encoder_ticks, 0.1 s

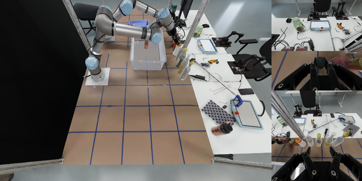R joints 92 -63 73 -140 -91 1, 823 -212 332, 64 0 -77, 1 -100 0, 75. L joints -90 -143 -60 -30 90 -1, 942 235 132, 62 0 -79, 0 -100 0, 31. Camera 436 -1116 995, -1 49 -87, 100 0 -1
3099,1331,2883,459,1009,2063,75,1019,424,1368,1704,3075,2040,31

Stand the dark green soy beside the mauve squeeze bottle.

3099,1331,2883,459,1009,2063,75,1019,414,1363,1719,3075,2040,0
